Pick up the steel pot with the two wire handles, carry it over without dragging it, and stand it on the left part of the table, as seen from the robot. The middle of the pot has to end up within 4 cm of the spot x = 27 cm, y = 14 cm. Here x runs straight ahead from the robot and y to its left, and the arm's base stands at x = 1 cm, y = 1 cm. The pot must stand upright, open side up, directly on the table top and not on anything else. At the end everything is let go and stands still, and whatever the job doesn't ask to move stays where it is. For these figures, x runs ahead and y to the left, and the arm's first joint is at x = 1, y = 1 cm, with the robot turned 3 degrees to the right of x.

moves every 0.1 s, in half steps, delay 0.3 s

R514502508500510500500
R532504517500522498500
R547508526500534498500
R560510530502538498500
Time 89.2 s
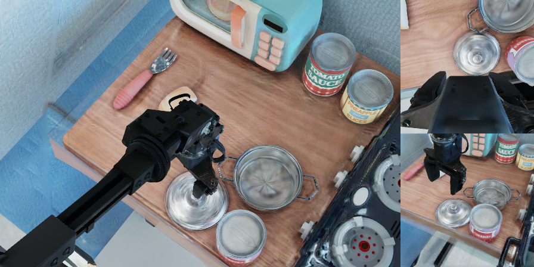C566 R492684318495600501435496576051

R565510531499540496500
R565510531499542496500
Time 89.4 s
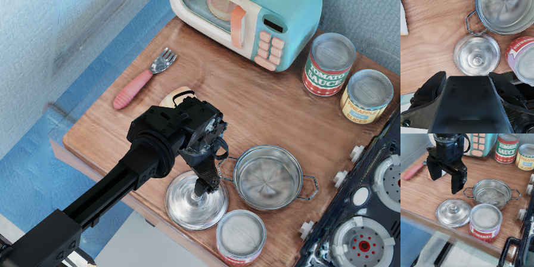C566 R494685320495600500441497580051

R565512531499540496500
R564514529499540496500
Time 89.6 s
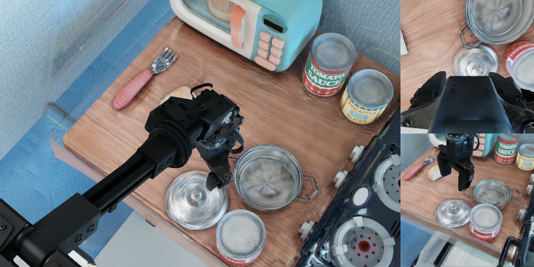C566 R499686323495600500452497587051

R562518527499540496500
R555520524500536498500
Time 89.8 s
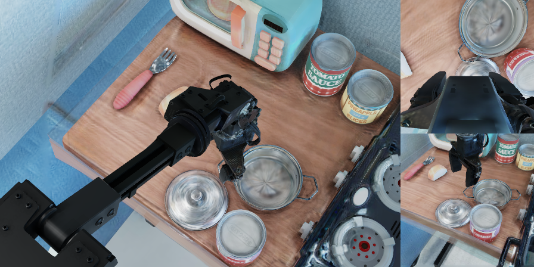C566 R505687326496600500464498593051

R542514517500524498500
R535514514502522498500
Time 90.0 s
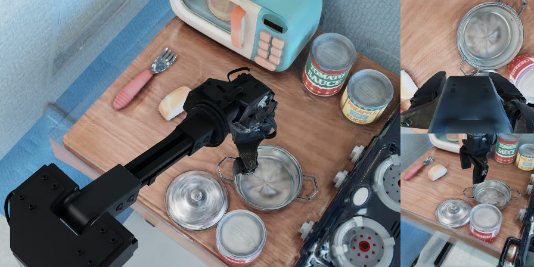C566 R510688329497600500477499597051

R533512512501524496500
R530514511500522498500
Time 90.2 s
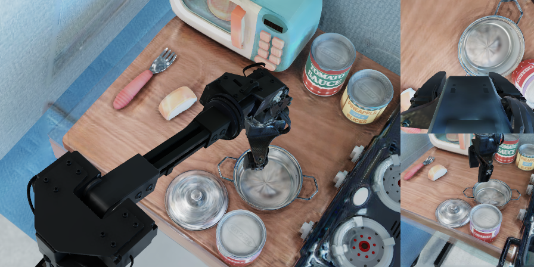C566 R514690331497600500488500599051

R528512509502518498500
R520508507502512498500
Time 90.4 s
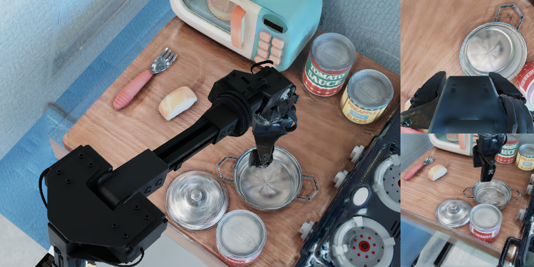C566 R517691332497600499495500600051

R517506505501512496500
R520508507501514496500
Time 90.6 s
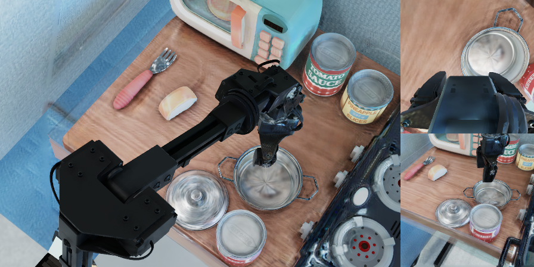C566 R519693333497600499501501600051

R520510507502514498500
R520510509502514498500
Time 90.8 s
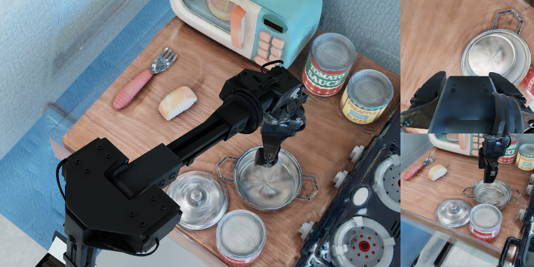C566 R519693334497600499504502600051

R520508507501512496500
R515504505501508496500
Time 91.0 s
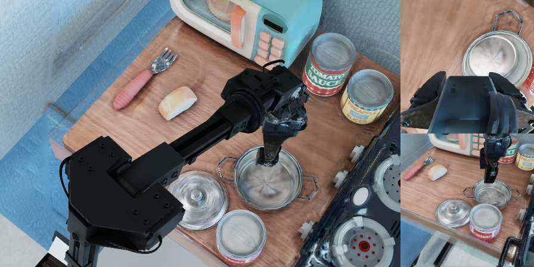C566 R520694334498600498508502600051

R511500502503504495500
R511498502
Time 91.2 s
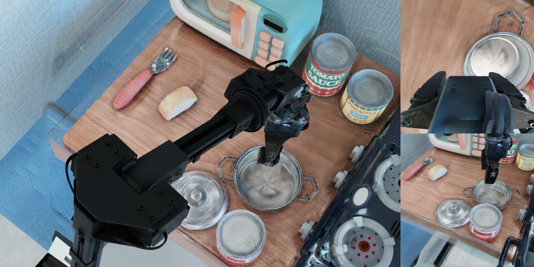C566 R521695335497600498512502599051

R509498502
R511498502
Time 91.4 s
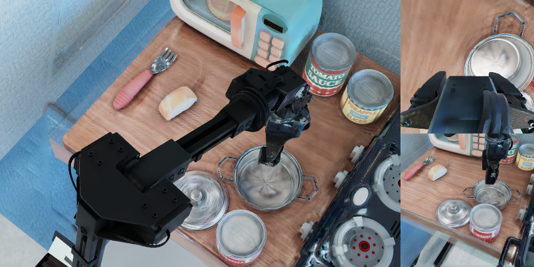C566 R522696335498600498513502599051

R506498501
R504500501
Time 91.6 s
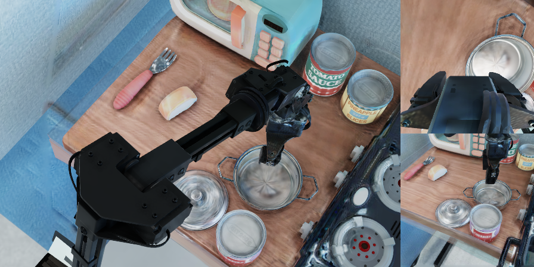C566 R522696335499600498513502599051

hold
hold
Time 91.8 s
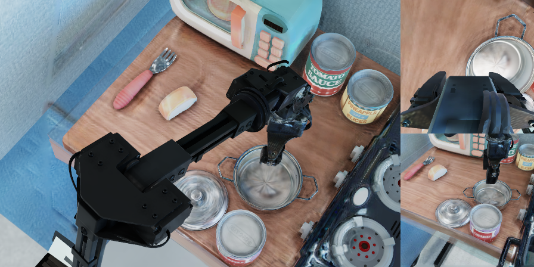C566 R522696335499600499513501599051

R502516502
R502532502
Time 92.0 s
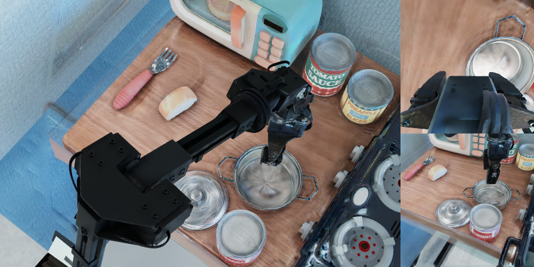C566 R522696335499600499514501599051

R500542498
R499542496
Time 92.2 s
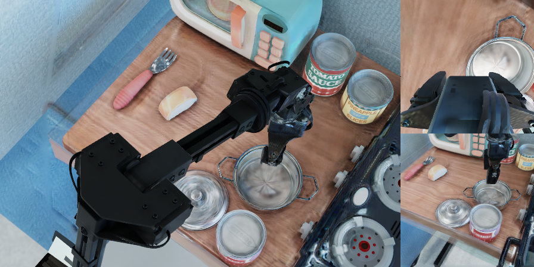C566 R523696335500600500514500599051

R495534495
R495524495
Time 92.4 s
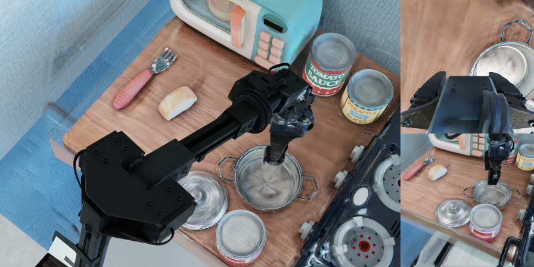C566 R524698336501600501514499599051

R495514497496500503460
R495508497498500502460
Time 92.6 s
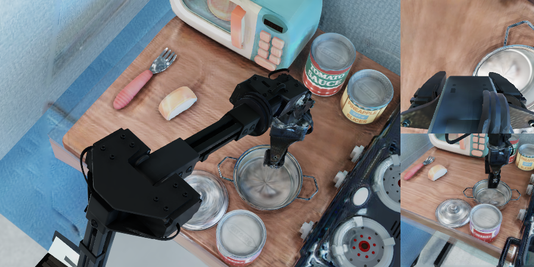C566 R524702336501600501514499599051

R497506496498500502462
R496504499498500502481
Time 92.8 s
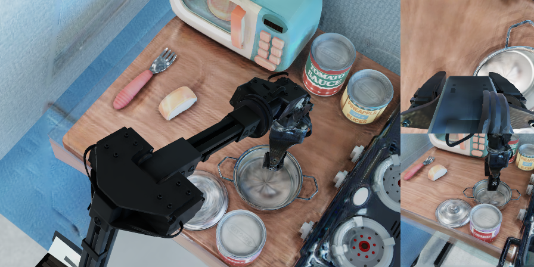C566 R524703336501600501514499599044

R496504499498500502489
R496506499498500502489
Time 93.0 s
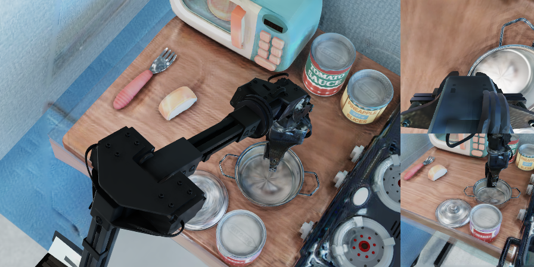C566 R524703336501600500515499599015

R497504496498500502489
R497488496
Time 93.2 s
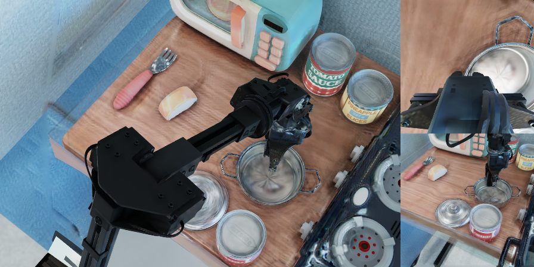C566 R524703336501600500515499599011

R498470498
R500450500
R502434502
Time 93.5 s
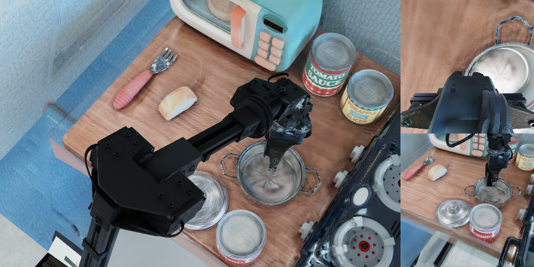C566 R524703336501600500515500599011

R505450505504500497491
R503474506504498497491
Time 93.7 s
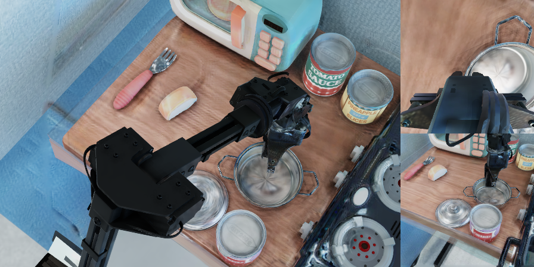C566 R523702335498600498515503599010

R502490502502500498491
R502490500
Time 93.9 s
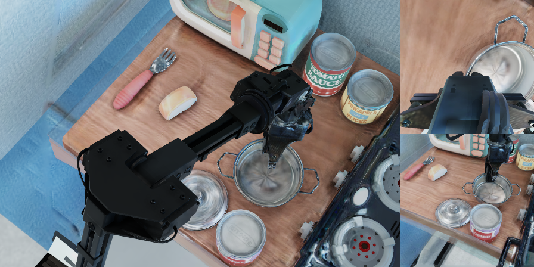C566 R523697335498600497515503599009

R500490502
R502490500
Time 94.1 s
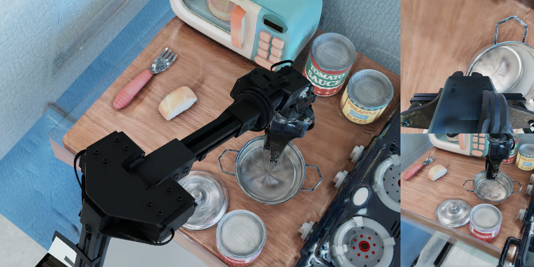C566 R523696335498600498515502599009

R502492502
R500494502
R502496500
hold
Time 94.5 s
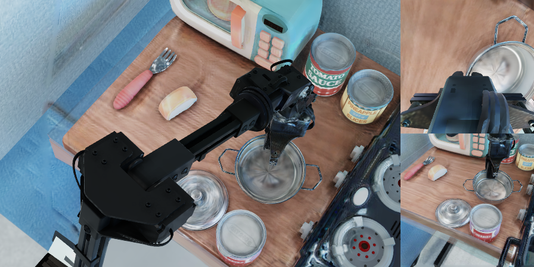C566 R523696335499600498515502599009

hold
hold
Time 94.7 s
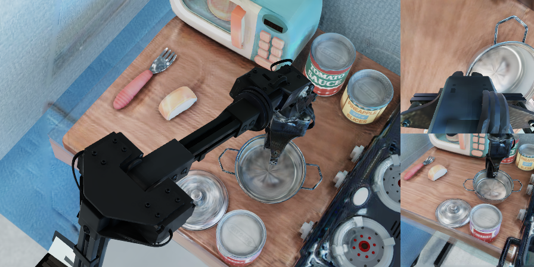C566 R523695335499600499515501599009

R477488506
R455476510
R437472514
R422482520
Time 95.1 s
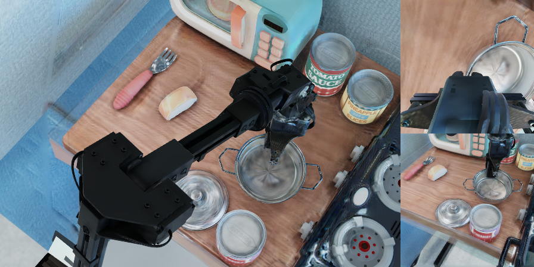C566 R523695335499600499516501599009

R426486520500494500491
R426492518
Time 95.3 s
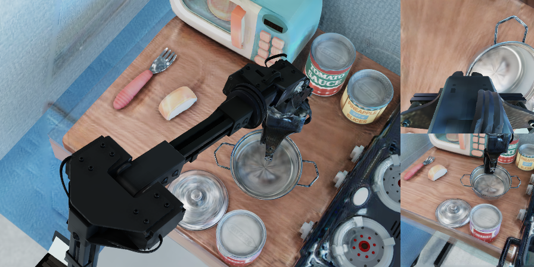C566 R520691336500600500518500598009

R424498516
R426502518
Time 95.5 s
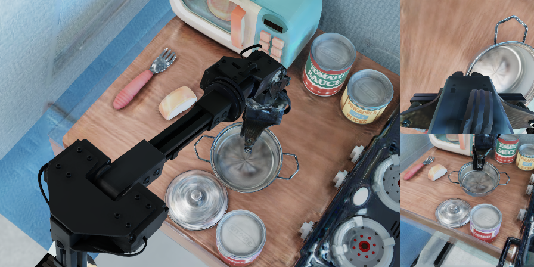C566 R513689338500600500517500598009

R426502518
R424502518
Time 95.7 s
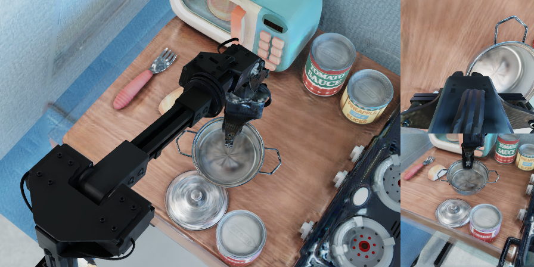C566 R507689339500600500517500598009

R426504518
R426506518
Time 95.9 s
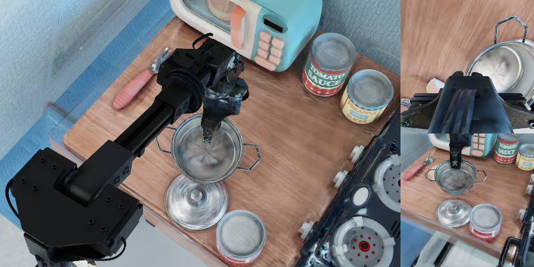C566 R500689340500600499517501598009

R424506518
R426506516
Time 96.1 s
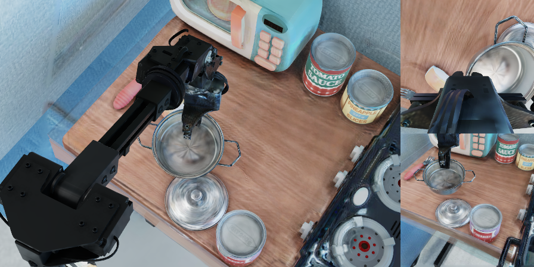C566 R493688342500600499517501598009

R435526514
R449542509
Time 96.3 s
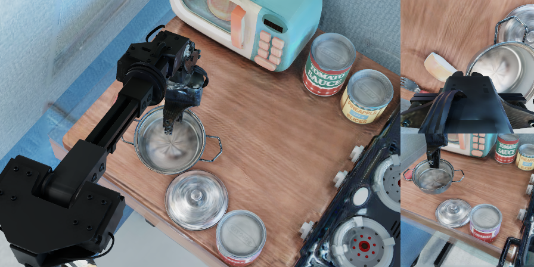C566 R487689344500600499518501598009

R456546506
R474546501
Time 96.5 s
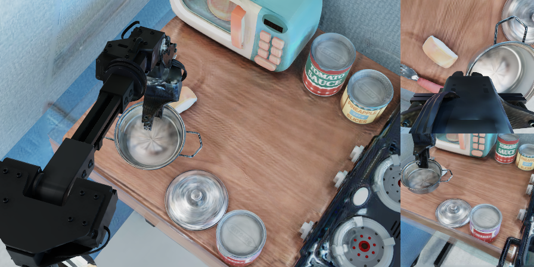C566 R480689345500600500517500599009

R486542499
R491536496
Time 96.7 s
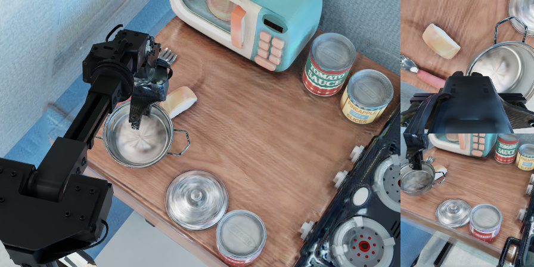C566 R476692347501600501517499599009

R493530497
R493526497
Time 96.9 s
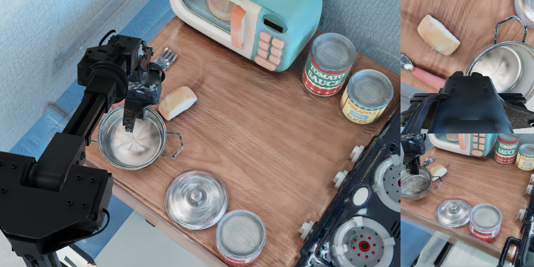C566 R474696347501600501516499599009

R493524497
R493524495
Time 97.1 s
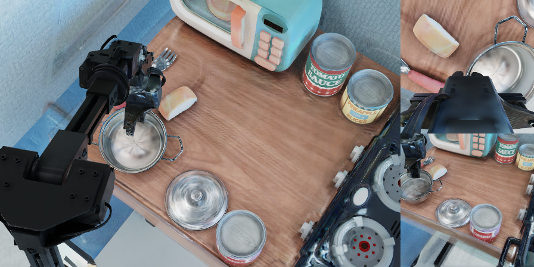C566 R474698347501600501516499599009

R493526497
R493530497
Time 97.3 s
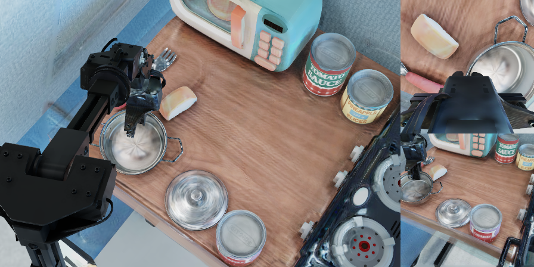C566 R474699347501600501516499599009

R493528497
R493526497
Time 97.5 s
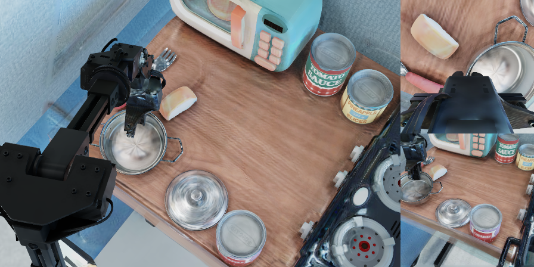C566 R474700347501600501516499599009

R493526495
R493526497
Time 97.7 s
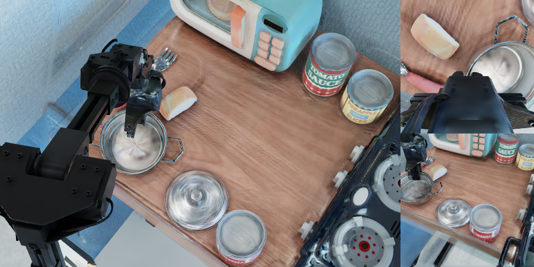C566 R474700347501600501516498599009

R493526497
R495518495
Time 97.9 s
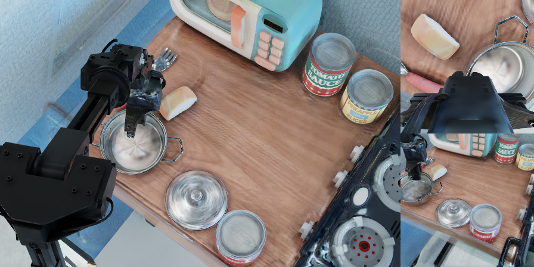C566 R474700347501600502516498599009

R495516493
R495516493
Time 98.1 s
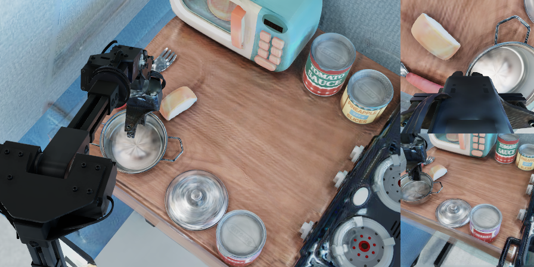C566 R474701348501600502516498599009

R495514495
R495514495
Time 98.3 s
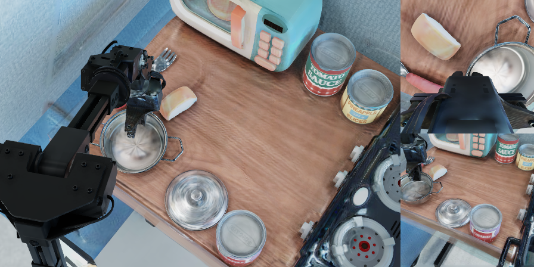C566 R474701348501600502516498599009

R493514495
R495514493
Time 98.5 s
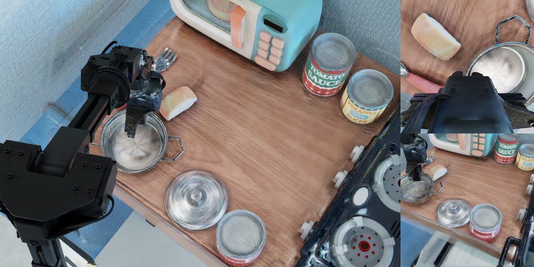C566 R474701348501600502516497599010

R495514495
R495514495
R495514493
R495512495
R495514495
R495514495
R495514495496500501518
R495514495496500503518
R494510491494498503514
R498490502
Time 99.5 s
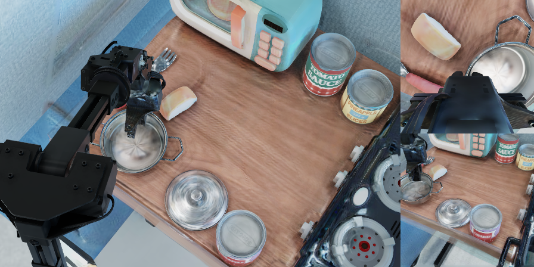C566 R474702348501600502516497599011

R500490502
R501492504
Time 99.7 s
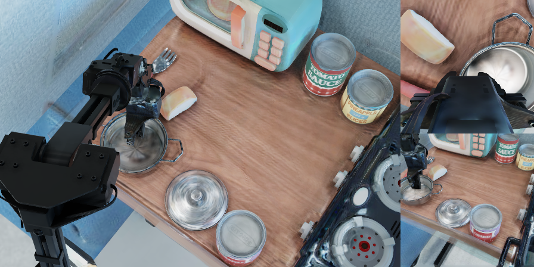C566 R474706346500600498516501599025

R500494502
R500478500500500500514
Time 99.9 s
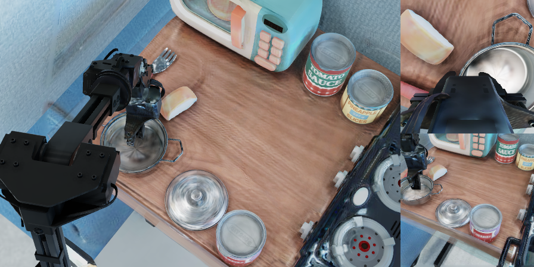C566 R474706346500600498516501599026

R500462502500500500514
R501440504500500500518
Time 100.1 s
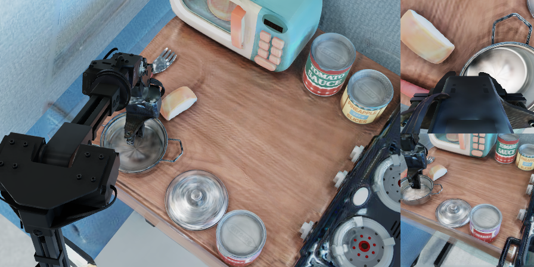C566 R474705346500600499516501599026

R501422506502500500512
R501418508504500499507
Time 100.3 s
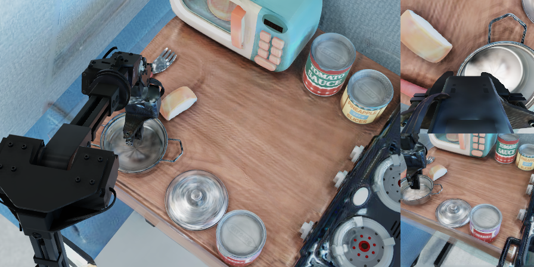C566 R474703345500600497516503599035

R503420508
R503450506
